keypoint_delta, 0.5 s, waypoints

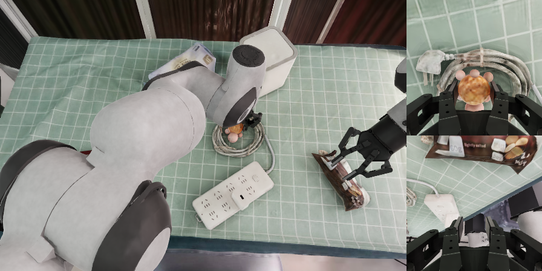R 332 716 228, -62 68 -40, 54 0 -84, 34. L 82 832 408, 0 100 0, 96 0 -28, 45. Camera 863, -2 91 41, 100 2 0

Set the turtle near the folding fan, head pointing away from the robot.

R500500500498500504503500496 L501451500461499511538499488
